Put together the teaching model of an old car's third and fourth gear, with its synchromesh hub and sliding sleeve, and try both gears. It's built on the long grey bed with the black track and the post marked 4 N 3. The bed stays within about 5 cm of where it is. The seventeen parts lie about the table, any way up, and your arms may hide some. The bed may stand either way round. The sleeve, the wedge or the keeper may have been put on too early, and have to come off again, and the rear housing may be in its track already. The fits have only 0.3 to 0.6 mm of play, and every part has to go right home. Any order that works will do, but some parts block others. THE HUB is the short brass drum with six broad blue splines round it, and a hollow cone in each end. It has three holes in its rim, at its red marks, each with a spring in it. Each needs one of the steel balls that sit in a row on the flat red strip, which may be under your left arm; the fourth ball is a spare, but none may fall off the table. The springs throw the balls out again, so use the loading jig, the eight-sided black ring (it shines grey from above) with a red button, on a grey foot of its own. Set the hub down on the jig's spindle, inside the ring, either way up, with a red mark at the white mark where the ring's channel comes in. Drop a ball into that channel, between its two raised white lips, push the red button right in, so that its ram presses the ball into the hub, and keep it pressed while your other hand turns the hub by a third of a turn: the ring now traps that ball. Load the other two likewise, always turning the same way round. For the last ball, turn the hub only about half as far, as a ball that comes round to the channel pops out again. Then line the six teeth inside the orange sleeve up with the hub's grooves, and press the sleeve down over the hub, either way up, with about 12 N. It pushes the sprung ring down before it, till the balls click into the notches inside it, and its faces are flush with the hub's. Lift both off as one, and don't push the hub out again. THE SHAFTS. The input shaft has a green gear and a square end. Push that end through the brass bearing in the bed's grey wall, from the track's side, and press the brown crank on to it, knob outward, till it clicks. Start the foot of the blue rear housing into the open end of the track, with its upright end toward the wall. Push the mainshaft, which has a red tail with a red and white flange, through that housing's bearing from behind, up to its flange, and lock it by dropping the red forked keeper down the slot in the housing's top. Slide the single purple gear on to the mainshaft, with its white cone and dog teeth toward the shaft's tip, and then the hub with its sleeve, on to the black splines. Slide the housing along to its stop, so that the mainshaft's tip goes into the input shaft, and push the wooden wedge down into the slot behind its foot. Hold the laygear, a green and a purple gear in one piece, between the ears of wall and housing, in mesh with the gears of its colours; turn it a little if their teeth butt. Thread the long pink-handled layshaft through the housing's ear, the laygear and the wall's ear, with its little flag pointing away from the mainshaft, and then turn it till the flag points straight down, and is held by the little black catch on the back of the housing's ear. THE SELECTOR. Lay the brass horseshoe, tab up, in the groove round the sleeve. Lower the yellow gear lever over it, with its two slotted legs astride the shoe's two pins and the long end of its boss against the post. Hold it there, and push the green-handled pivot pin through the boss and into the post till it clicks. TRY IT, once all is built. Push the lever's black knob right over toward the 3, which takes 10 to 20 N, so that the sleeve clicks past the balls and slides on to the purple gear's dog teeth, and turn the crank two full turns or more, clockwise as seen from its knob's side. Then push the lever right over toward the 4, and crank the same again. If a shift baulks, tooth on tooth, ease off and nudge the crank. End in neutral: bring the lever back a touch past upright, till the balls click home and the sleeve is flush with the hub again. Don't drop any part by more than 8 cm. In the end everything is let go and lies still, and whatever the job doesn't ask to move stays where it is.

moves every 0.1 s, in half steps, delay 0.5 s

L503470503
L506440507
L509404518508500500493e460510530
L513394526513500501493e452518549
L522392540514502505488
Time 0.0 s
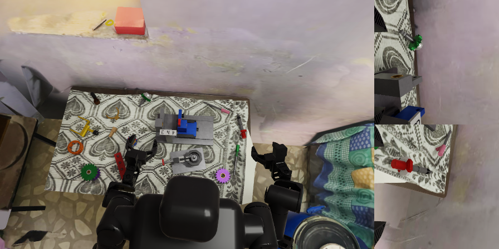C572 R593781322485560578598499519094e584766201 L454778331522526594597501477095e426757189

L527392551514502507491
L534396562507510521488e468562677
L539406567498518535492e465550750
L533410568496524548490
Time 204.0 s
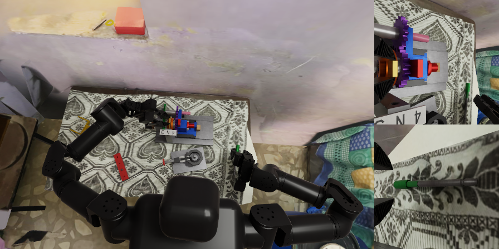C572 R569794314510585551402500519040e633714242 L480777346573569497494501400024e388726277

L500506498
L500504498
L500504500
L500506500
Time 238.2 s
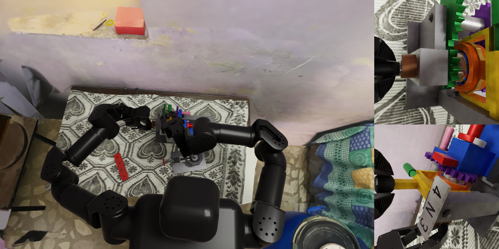C572 R479758348472568568412509454025e578717301 L453797346547588498496500400021e386728272

R501502498
Re499486502
Re500486502
hold
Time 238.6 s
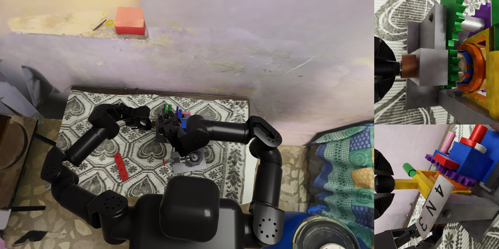C572 R478758348478570568413517454025e573714303 L453797346547588498496500400021e386728272

hold
hold
R504502499500500500514
R506502500500500502514
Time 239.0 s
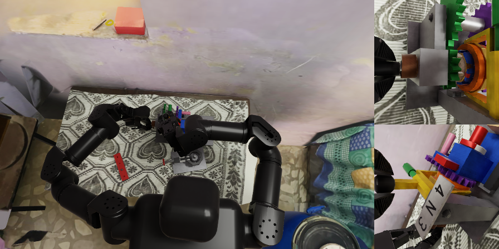C572 R478758348479571568413518455025e572713303 L453797346547588498496500400021e386728272

R504502501500500502512
R500500502500500502505
L501500514
L501500531
L501490537
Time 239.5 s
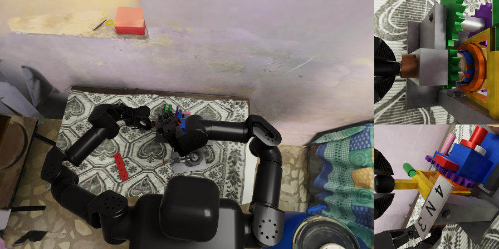C572 R478758348479571568413518454033e573713303 L453797346547588498496500400021e386729273

L501480537
L502468533
L501460529
L500452518
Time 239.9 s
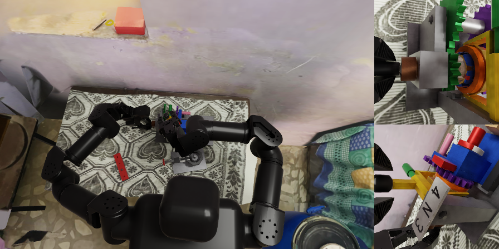C572 R478759348479571568413518454037e574713303 L454797348547588497495499400021e387729274

Re500488502 L500448508
Re500486502 L500450494
L500454484
L502464473
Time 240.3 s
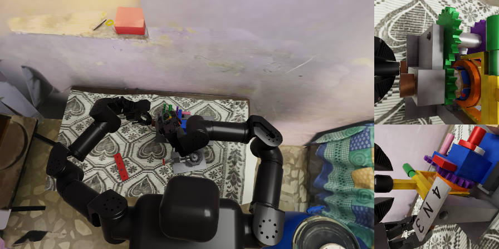C572 R478759348479570568413518454037e574713303 L454794353547588497496498400021e389729277

L502472465
L501484461
L500494459
L500506459
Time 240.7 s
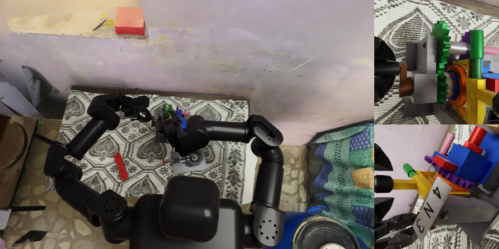C572 R478758348479570568413518454037e574712303 L453786353547588498496500400021e388726277

L501516461
L501524469
L501528479
L501530489
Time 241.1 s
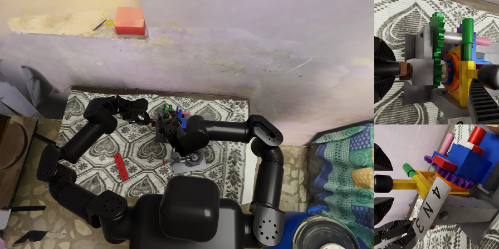C572 R478759348479570568413518454037e574712303 L453783346547588498496500400021e384724273

L501532496
L501532506
L501532512
Re500488502 L501528522
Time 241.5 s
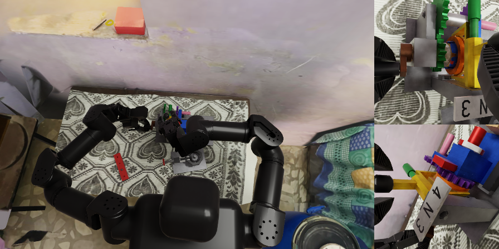C572 R478759348479570568413518454037e574711303 L453788340547588497496499400021e382723269

Re500486502 L502524526e520528516
L502514533e523526519
L502506534
L501496537
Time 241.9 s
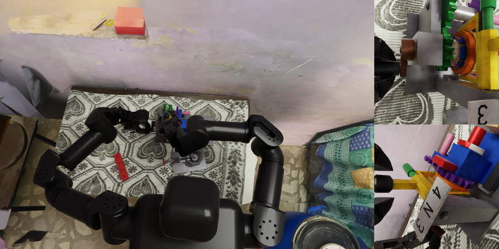C572 R478759348479570568413518454037e574711303 L453794341547588498496500400021e383726269

L501488537
L500478535
L502468533
L500458527
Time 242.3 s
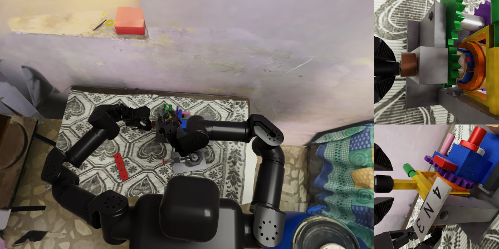C572 R478758348479570568413518454037e574710303 L454798347547588497495499400021e386730273

L501450520
L501448506
L500448494
L501456479
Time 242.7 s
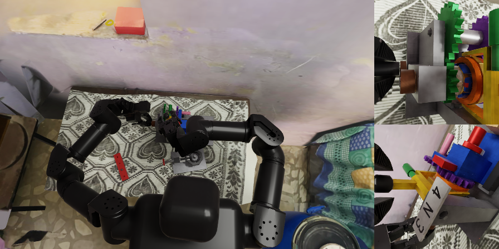C572 R478759348479570568413518454037e574710303 L454796352547588496495498400021e389730277

L501464471
L502476465
L501486461
L502498458
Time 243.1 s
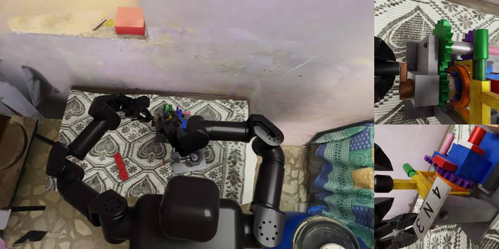C572 R478759348479570568413518454037e574710303 L453788354546589498496500400021e389728277

L502506458
L501518463
Re500488502 L501524469
Re500488502 L502528483
